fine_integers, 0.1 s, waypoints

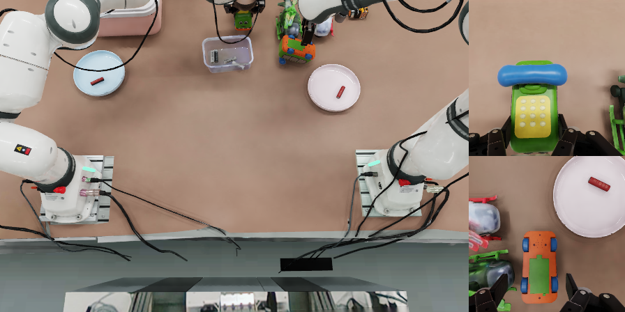R 441 -255 139, -1 -1 -100, -99 13 1, 78. L 579 -56 83, 33 1 -94, -1 -100 -2, 61. Camera -242 -14 1030, 28 0 -96, -2 -100 -1
44112,-25497,13857,20640,-23424,17,7777,57861,-5603,8303,-30796,277,-5239,6093

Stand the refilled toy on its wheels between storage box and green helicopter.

43996,-25986,10833,20657,-23451,5,7804,57896,-6324,5775,-30605,373,-4771,2039
